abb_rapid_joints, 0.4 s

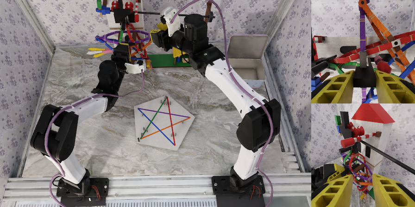R joints 27 104 100 -7 -18 -5, 477 2 368, 69 70 -19, 72 -70 3, 30. L joints -25 99 56 43 -9 91, 488 125 262, 97 -25 2, 2 0 -100, 30. Camera -152 2 953, 49 1 -87, -1 -100 -2
T_ROB_R: MoveAbsJ [27.2,104.2,99.9,-6.8,-17.8,-5.0], vmax, fine, tool0;
T_ROB_R: g_MoveTo 29.7;
T_ROB_L: MoveAbsJ [-24.8,98.6,56.0,43.4,-8.9,90.5], vmax, fine, tool0;
T_ROB_L: g_MoveTo 29.7;

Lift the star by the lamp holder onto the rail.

T_ROB_R: g_MoveTo 30.0;
T_ROB_L: MoveAbsJ [-24.9,98.5,54.9,43.3,-8.4,90.5], vmax, fine, tool0;
T_ROB_L: g_MoveTo 0.0;
